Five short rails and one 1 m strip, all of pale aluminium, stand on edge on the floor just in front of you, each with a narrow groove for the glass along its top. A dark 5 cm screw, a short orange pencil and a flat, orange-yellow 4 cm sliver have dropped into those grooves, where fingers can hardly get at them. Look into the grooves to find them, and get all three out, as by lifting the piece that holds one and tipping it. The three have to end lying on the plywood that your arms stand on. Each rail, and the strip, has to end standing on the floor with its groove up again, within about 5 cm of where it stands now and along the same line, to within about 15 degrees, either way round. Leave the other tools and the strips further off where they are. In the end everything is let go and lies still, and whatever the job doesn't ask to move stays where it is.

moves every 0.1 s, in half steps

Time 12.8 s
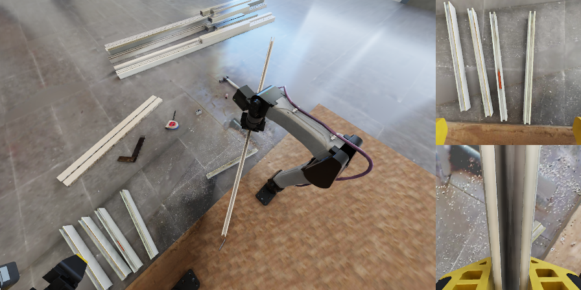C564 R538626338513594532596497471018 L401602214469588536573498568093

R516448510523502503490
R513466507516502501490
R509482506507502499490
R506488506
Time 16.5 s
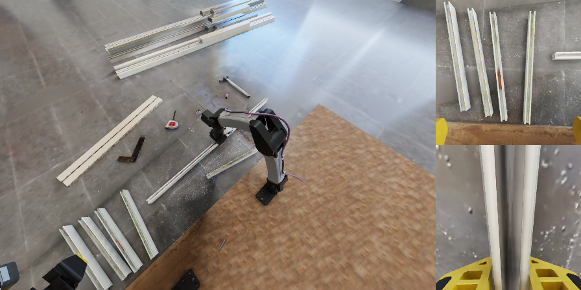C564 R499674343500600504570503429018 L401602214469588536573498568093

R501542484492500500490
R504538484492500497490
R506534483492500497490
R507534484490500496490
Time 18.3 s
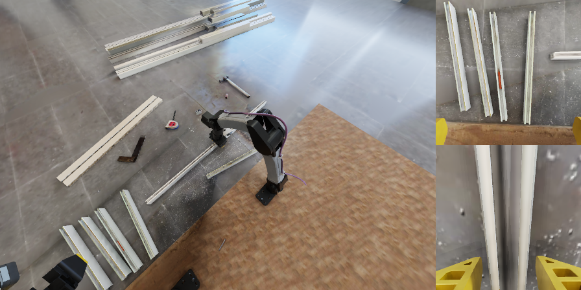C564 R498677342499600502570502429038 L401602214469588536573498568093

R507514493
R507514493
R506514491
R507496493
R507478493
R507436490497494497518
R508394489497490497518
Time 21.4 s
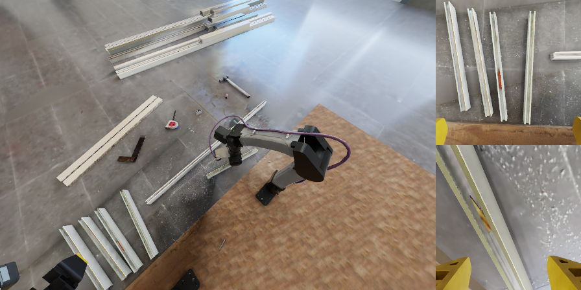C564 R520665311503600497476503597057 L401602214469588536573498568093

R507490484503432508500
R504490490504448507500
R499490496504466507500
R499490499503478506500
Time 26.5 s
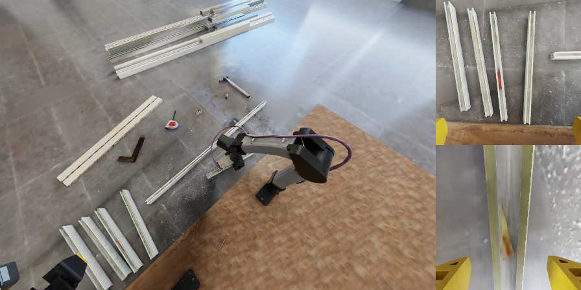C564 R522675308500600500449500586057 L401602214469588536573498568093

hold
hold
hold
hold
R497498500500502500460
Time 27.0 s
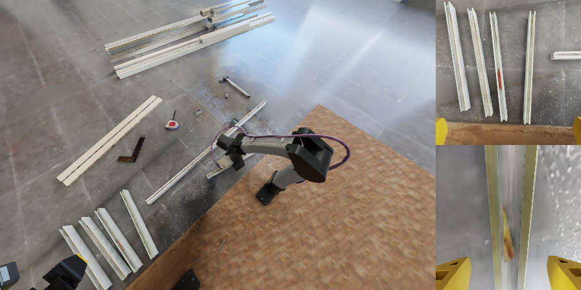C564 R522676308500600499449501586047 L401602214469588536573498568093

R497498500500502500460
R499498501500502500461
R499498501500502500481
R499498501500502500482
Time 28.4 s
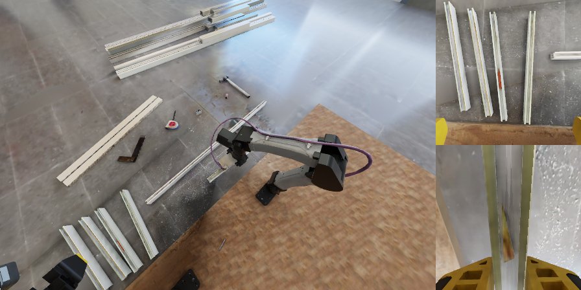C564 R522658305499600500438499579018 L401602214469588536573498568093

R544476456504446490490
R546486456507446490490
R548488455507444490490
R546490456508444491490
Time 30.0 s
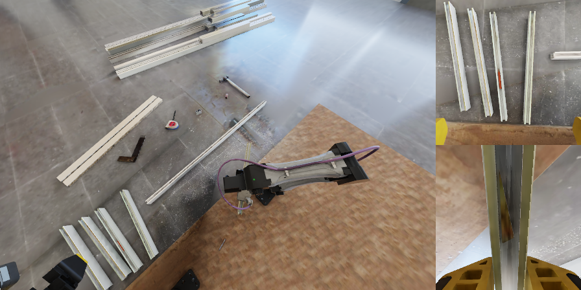C564 R532656284507594532401502517018 L401602214469588536573498568093

R509452508528510497490
R513462513523510497490
R511470514517508497490
R511474514513506499490
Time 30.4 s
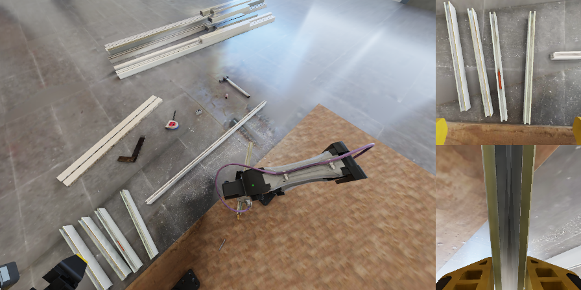C564 R532654283509592538402502519018 L401602214469588536573498568093

R509474514511504500490
R507474513511504500490
R507474513508502500490
R506476511508502500490
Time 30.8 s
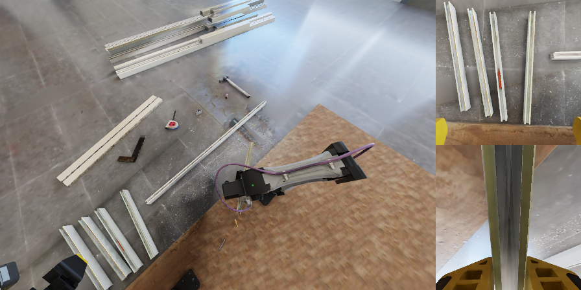C564 R533653284510592539402502520018 L401602214469588536573498568093

R507476510508502500490
R507476510508502500490
R506476511508502500490
R507476510508502500490
R506476511508502500490
R506476511508502500490
R507476510508502500490
R507476510508502500490
R506476511508502500490
R507476510508502500490
R507476510508502500490
R506476511508502500490
R507476510508502500490
R507476510508502500490
R506476511508502500490
R506476511508500500490
R507476510508500500490
R507476510508500500490
R504470516506506500490
R501464518503510500490
R496454530497522503490
R493448538492532503490
R493454541484536501490
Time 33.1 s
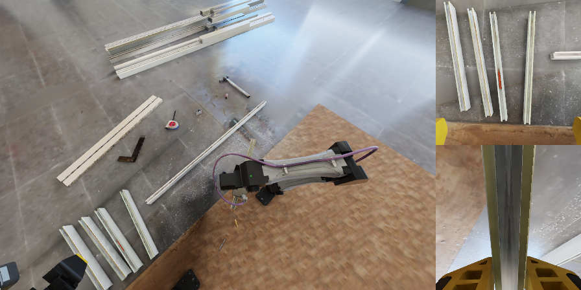C564 R530649288510593535406498534018 L401602214469588536573498568093

R493464538480536503490
R494478534477536503490
R494486531477536506490
R490496530477536509490
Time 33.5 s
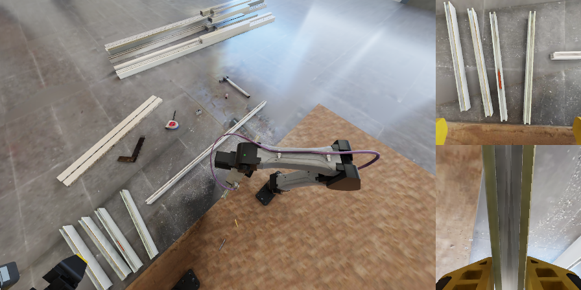C564 R528648296515596523416500554018 L401602214469588536573498568093

R482502530477538514490
R472508531479538518490
R463510534482540524490
R459514536483542528490
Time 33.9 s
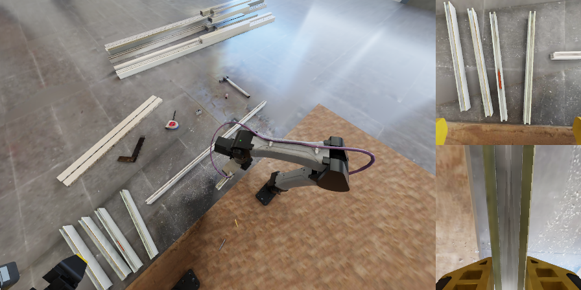C564 R528652302515598509429504571018 L401602214469588536573498568093

R458518537485544530490
R459544536487542530490
R461572531489540528490
R470588519492528520490
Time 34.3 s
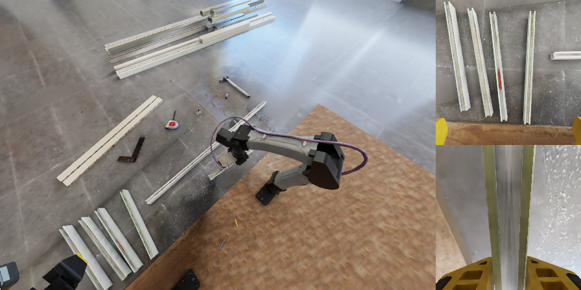C564 R525660307506600501444503583018 L401602214469588536573498568093

R476588510494518514490
R473570507500510514490
R476556507503508514490
R479542507501508513490
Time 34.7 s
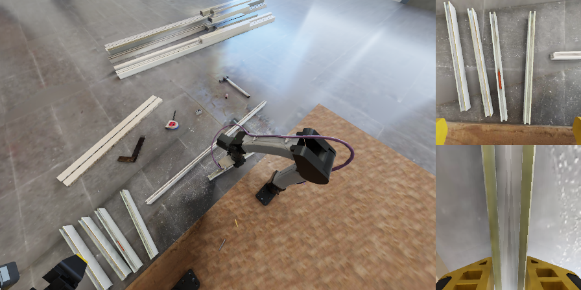C564 R524673307504600499447503585018 L401602214469588536573498568093

R482536507501508510490
R484530504500506508490
R490528504500506506490
R500522503501506501490
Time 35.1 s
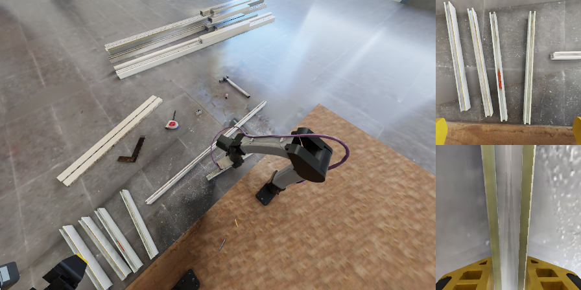C564 R522676308501600499447501585018 L401602214469588536573498568093

R503522500500506500490
R503522500500506500490
R503520500500506500490
R501520501500506500490
R503520500500506500490
R503520500500506500490
R503520500500506500490
R503520500500506500522 L496514501497500497460
R503520500500506500522 L493526504496498496460
R503520500500506500519 L483562509490496490476
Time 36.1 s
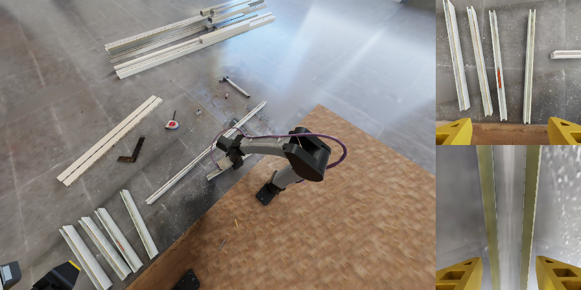C564 R522678308501600499447501585038 L401603214469588535573498568054

R500506503501506501500 L470594513483496486500
R499480504501506501500 L459616519480494483500
R500460503 L452624523479492482500
R503416503499508501500 L451624524479492485500
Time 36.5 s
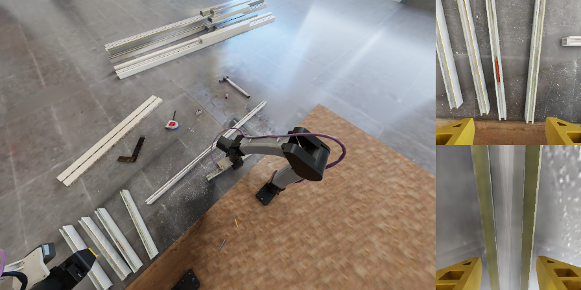C564 R522678308501600499448501585039 L397623216482595524572496570050

R501372507500510503500 L452624523480490486500
R507340518497530511540 L453624521480490486500
R524336521493550516540 L453626521479490485500
R543352520486568517534 L455626520479492485500
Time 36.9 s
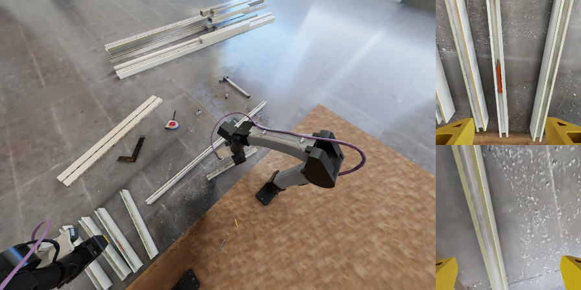C564 R520657314493600503462495592081 L390642219492599513569496573050

R547364515483576520514 L459626519479492485500
R542368514485580524508 L468612513480492486500
R537368517487582530500 L473598510482492487500
R534366517492584531500 L480570506486494492500
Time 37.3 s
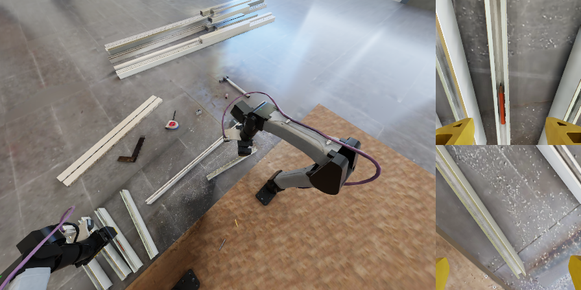C564 R526639322482598505502496600092 L385661222501600504566496575050

R530366518496584533500 L483546506489496494500
R528366520502584533500 L487520504493498499500
R528366520504584533500 L490506504
R530368521509584531500 L496502501
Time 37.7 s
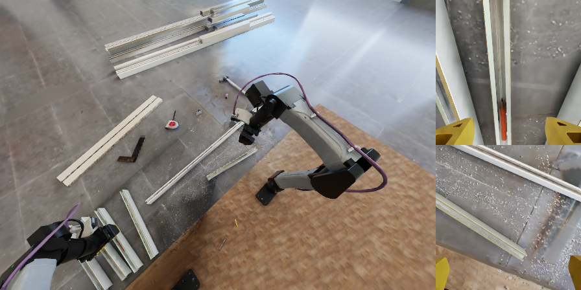C564 R530621329473595517543496590092 L384664222503600502566496575050

R531370522511582531500
R527394515510568524500
R527416510510556518500
R521446498507536510500
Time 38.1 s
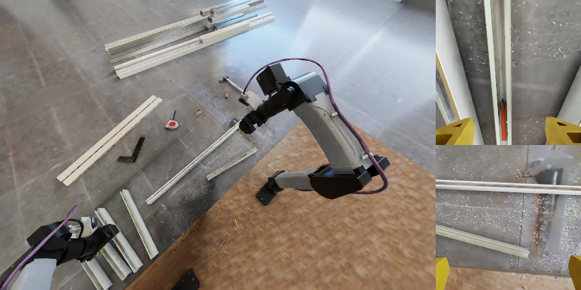C564 R532609333469591529568500573092 L384664223502600502565497576050

R520462494506524506500
R517468494507514504500
R514468494507510504500 L503502497
R513468496510508504500 L503500497
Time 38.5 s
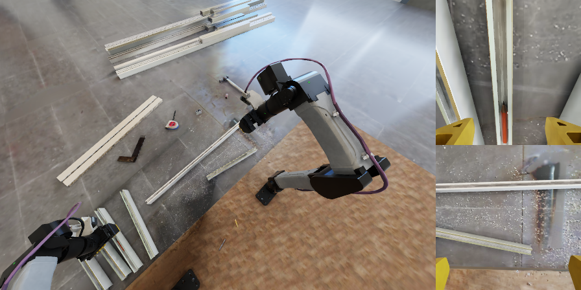C564 R533608333470591529572501569092 L383665223501600501565498576050

R513468496510508504500 L503500497
R511468497510506504500 L504500496
R511468497510506504500 L507500496
R513468496510506504500 L507500496
R513468496510506504500 L507500496
R511468497510506504500 L507500496
R510468496510506504500 L507500496
R510468496510506504500 L507500496
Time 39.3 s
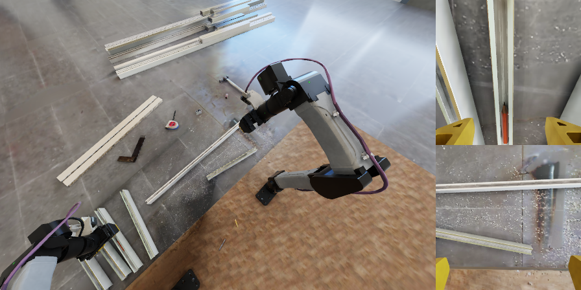C564 R533608333470591529573502568092 L383665223501600501565499576050

R510468496511504503500 L506500497
R510468496511504503500 L506500497
R510468496511504503500 L506500497
R510468496510504504500 L503500497
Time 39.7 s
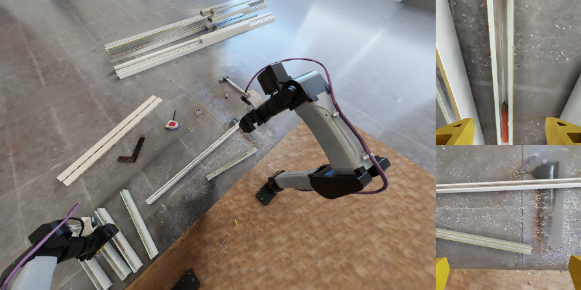C564 R533608333471591529573502568092 L383665223502600501565498576050

R510468496510504504500 L503500497
R510468496510504504500 L503500497
R510468496510504504500 L503500497
R510468496511504503500 L503500497
R510470496508504503500 L503500497
R508478494507504501500
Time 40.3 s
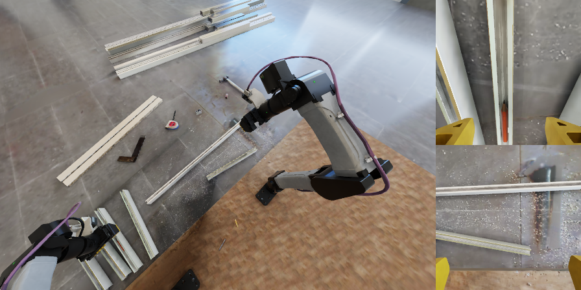C564 R533606332470590532573501568092 L383665223502600500565498576050

R507486496
R507490496
R506490497
R506490497
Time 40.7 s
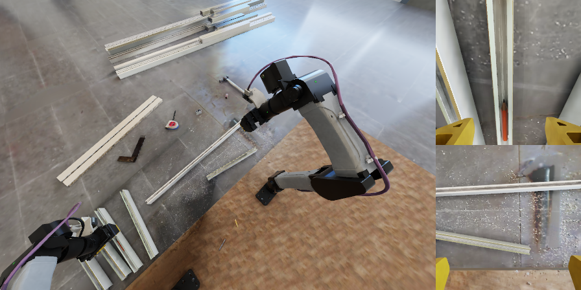C564 R534605332470590532574500567092 L384665222502600500565498576050

R504490499
R504492499
R504492499
R504492499 L499512499
R504492499 L499522499
R503492500 L499534499
R503492500 L499544499
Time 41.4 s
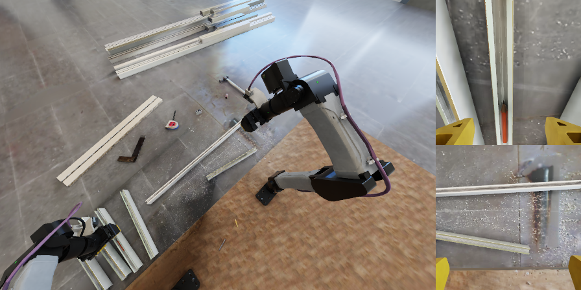C564 R534605332470589533574500567092 L384666222503600500565498576050

R500494500 L499552499
R500496500 L496554501
L493550504
L492546506503502506500
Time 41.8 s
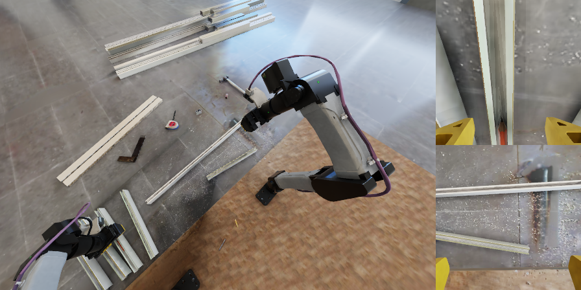C564 R534605332470589534574500567092 L384673222504600499565498576050

L493534504503502506500
L494524503504502504500
L493516501504500504500
L496514501
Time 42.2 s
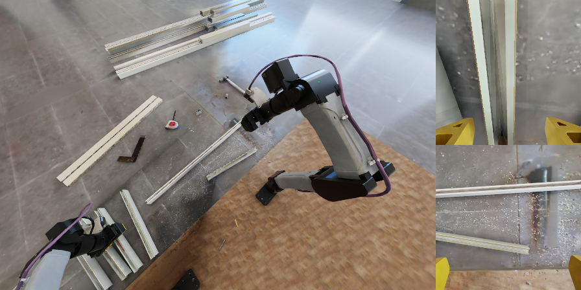C564 R534604332470589534575500567092 L384675222503600499565498576050

L499514501
L500514500
L500512500
L500512500
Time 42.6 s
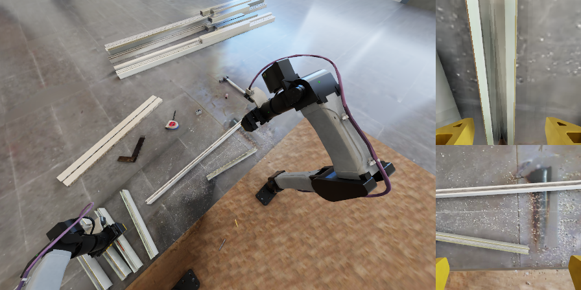C564 R534604332470589534575500566092 L384675222503600499565498576050

L499508501
L496508501
L497508500
L499508501
L500506500
L500506500
L500506500
L500508500
L500506500
L500506500
L500508500
L500508500
L500506500
L500506500
L500506500
L500506500
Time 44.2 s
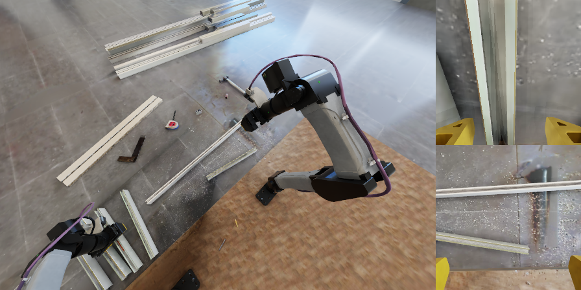C564 R534604332470589534575500566092 L384676222503600500565498576050

L500506500
L497504500
L497502500501502501460
L497500500501502501460
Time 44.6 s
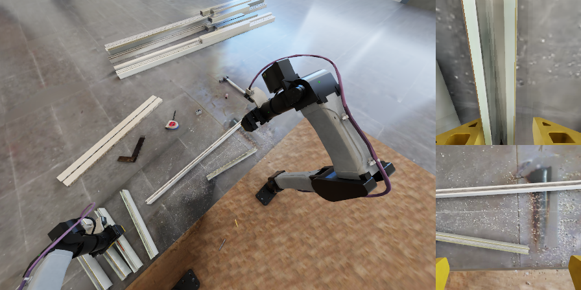C564 R534604332470589534575500566092 L384676222502600500565498576024

L497500500501502501470
L500500500501500501483
L499500499500500500483
L499500499501500501483
L497486500
L499472499
L499432499
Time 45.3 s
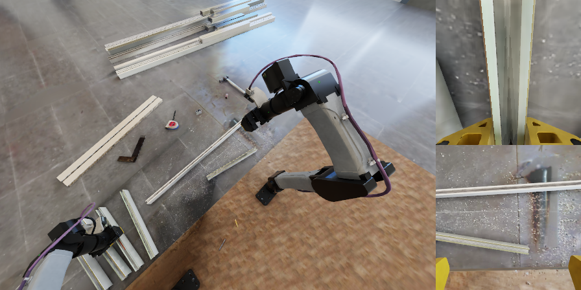C564 R534604332470589534575500566092 L384676222503600500565499576018

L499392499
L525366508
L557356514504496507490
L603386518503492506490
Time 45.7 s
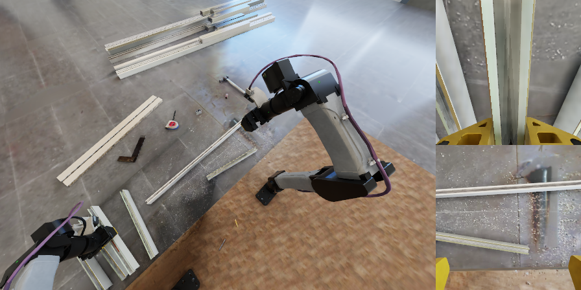C564 R534604332470589534575500566092 L386662224500600501566499575018

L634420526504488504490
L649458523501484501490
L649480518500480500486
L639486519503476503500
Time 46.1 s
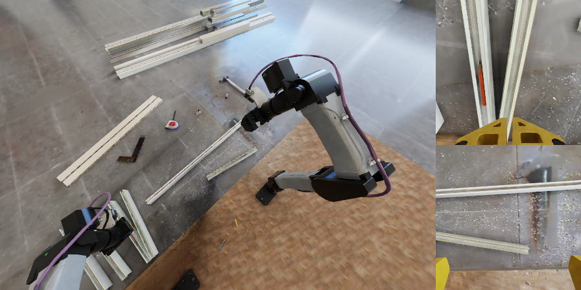C564 R534604332470589534575500566092 L410657230500600502566498575000

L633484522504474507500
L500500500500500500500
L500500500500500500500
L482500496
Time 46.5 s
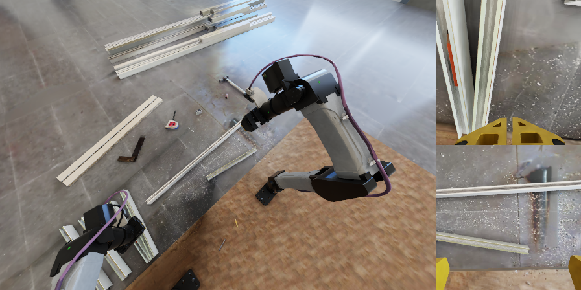C564 R534604332470589534575500566092 L417658230501600500563499577000

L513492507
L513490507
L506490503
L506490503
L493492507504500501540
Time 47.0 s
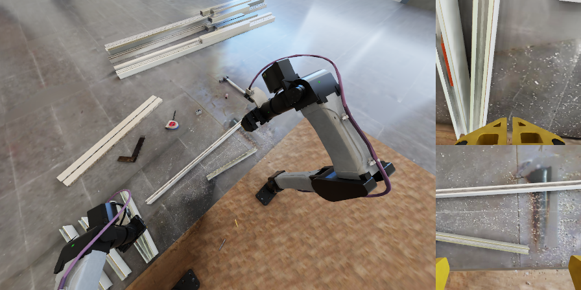C564 R534604332470589534575500566092 L418658231501600500565500576007

L480494511504500501540
L446500520504502501534
L415506531504502501510
L386510541504504501505
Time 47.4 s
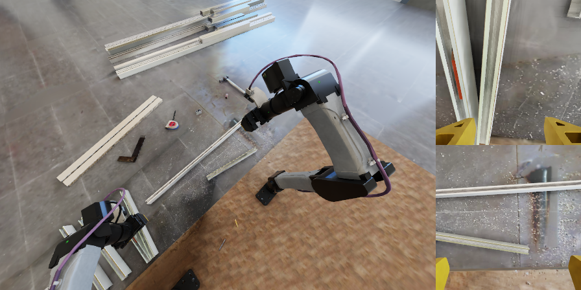C564 R534604332470589534575500566092 L411660233501600499564500577049

L376510546504506501500
L376508546506508503500
L380508542504510501500
L401506532503510500500
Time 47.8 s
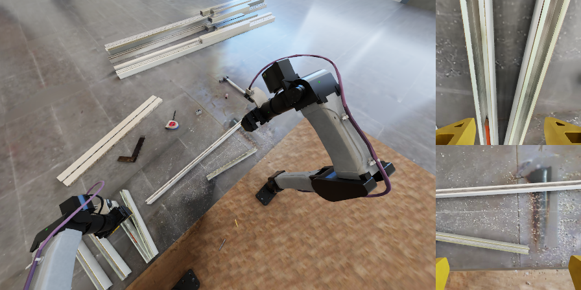C564 R534604332470589534575500566092 L391663240499600502565499576049

L418506523501508499500
L449504509499506496500
L467502502497506494500
L486498497496504493500
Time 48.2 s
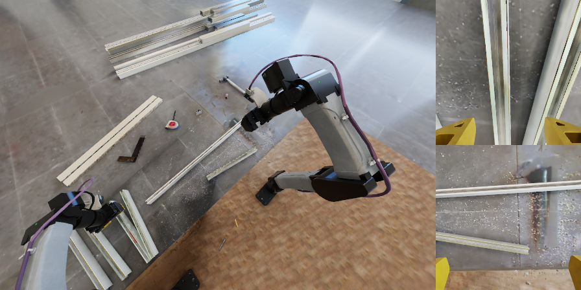C564 R534604332470589534575500566092 L381664244498600502567500574049

L496496496496502493500
L500496494497502494500
L501498493499500493500
L501498493497500494500
